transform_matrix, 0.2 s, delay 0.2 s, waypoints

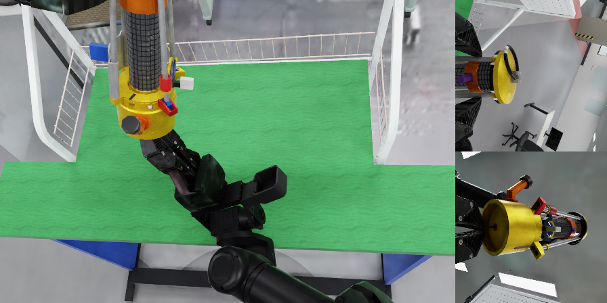R 422 43 328, 31 45 84, 93 3 -36, 0. L 496 11 533, -2 -95 -32, -93 -10 34, 57. Camera 160 -200 874, 38 19 -91, 10 -98 -16
right matrix: 0.187 0.931 0.313 0.422 -0.895 0.030 0.445 0.043 0.405 -0.363 0.839 0.328; gripper: 0.000
left matrix: 0.355 -0.935 -0.019 0.496 -0.310 -0.099 -0.946 0.011 0.882 0.342 -0.325 0.533; gripper: 0.057

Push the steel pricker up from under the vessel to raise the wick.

right matrix: 0.192 0.934 0.301 0.425 -0.890 0.037 0.454 0.042 0.413 -0.355 0.839 0.340
left matrix: 0.354 -0.935 -0.020 0.497 -0.310 -0.097 -0.946 0.011 0.883 0.341 -0.324 0.533; gripper: 0.016
